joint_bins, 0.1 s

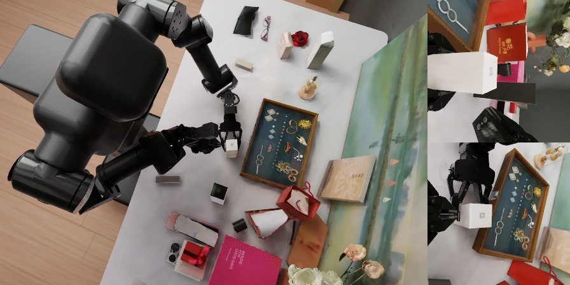R joints 19 -8 52 -120 -20 54 -41, 242 94 128, 60 28 -75, 43 -90 0, 0. L joints 4 35 -47 -58 23 -44 -32, 298 117 59, 42 -88 -24, -90 -43 -2, 43. Camera 341 -170 1198, -10 24 -96, 92 39 0

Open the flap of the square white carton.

128 128 128 128 128 128 128 0 128 128 128 128 128 128 128 0
